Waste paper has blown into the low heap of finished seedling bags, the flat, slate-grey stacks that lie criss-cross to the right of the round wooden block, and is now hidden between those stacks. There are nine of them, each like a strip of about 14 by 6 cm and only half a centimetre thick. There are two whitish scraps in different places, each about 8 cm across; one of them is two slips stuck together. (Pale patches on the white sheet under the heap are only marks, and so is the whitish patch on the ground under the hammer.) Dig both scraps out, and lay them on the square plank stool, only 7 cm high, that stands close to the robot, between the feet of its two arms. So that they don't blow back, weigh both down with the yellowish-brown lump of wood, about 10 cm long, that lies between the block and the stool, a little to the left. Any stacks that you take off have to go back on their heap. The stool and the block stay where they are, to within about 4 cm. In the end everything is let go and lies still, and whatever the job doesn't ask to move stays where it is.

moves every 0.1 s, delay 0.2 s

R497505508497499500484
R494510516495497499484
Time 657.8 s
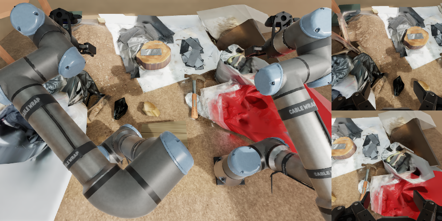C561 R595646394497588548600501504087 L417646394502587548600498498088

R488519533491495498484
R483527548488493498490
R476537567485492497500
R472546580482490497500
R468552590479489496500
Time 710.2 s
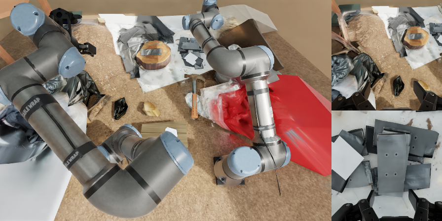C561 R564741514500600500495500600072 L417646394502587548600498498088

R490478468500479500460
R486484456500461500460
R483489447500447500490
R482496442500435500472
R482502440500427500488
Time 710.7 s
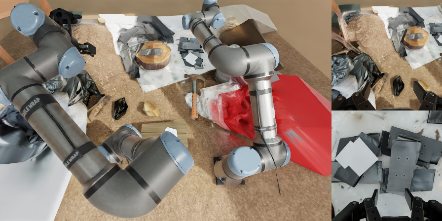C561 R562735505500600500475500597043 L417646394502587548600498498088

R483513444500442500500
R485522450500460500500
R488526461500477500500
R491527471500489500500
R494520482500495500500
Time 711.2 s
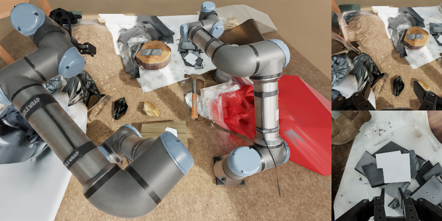C561 R558737490500600500427500569031 L417646394502587548600498498088

R496514490
R498508495
R498504497
R499502499
hold
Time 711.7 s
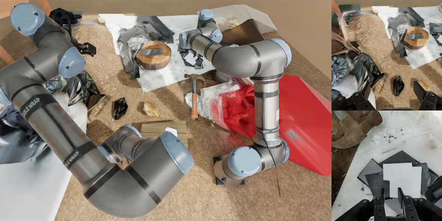C561 R556743484500600500423500564031 L417646394502587548600498498088

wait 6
R500500501
R499501501500499500500
R499501501
R499502502
R499503502
R499504502
R499504501
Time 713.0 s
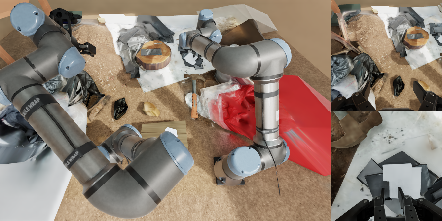C561 R556743485500600500422500563031 L417646394502587548600498498088

R499505501
R499505501
R499505501
R500506500
R500506500
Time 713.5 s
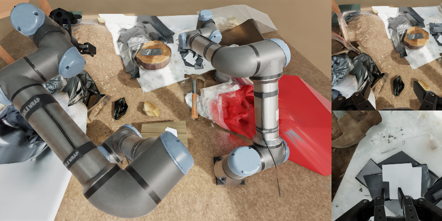C561 R556744485500600500422500563031 L417646394502587548600498498088

R500506500
R500507499
R500507499
R500507499
R500507499
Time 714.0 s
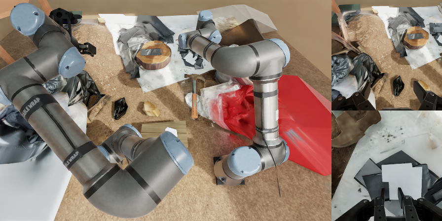C561 R555744485500600500422500563031 L417646394502587548600498498088

R500500500
hold
hold
hold
R500499500500500500470
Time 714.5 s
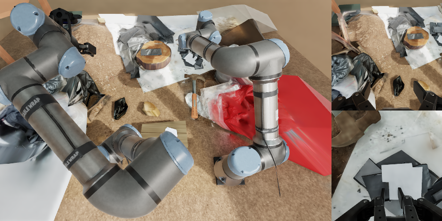C561 R555745485500600500422500563031 L417646394502587548600498498088

R500500500500500500470
R500500500500500500470
hold
R500500500500500500483
R500500500500500500485
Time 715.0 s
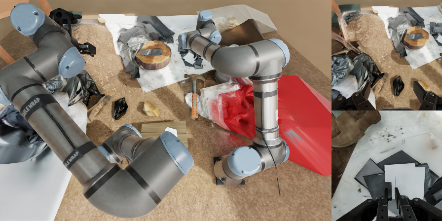C561 R555744485500600500422500563015 L417646394502587548600498498088

R500500500500500500485
R500500500500500500485
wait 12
R500492499
R500484499
R499473498
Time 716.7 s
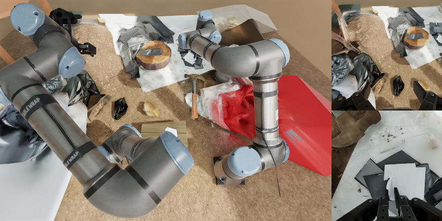C561 R555744485500600500422500563015 L417646394502587548600498498088

R499464498
R499464498
R499467498
R499476499
R499484499
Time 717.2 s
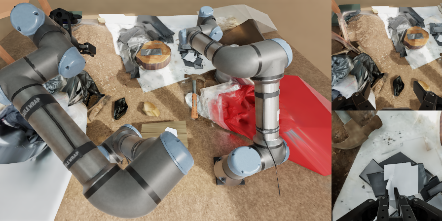C561 R555737485500600500422500563015 L417646394502587548600498498088

R500491500
R500495500
R500497500
R500497500
R500498500
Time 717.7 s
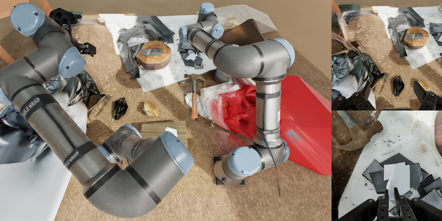C561 R555733484500600500422500563015 L417646394502587548600498498088

hold
hold
hold
hold
hold
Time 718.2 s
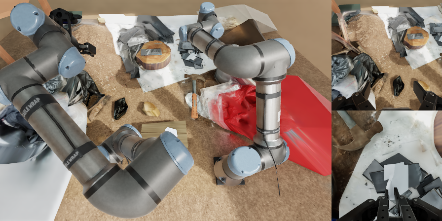C561 R555732484500600500422500563015 L417646394502587548600498498088

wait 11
R498494492500502500490
R495487484500504500490
R490476466500507500490
R486465452500508500490
R480461431500513500490
R477460416500518500490
R473467403500526500490
R472473395500532500490
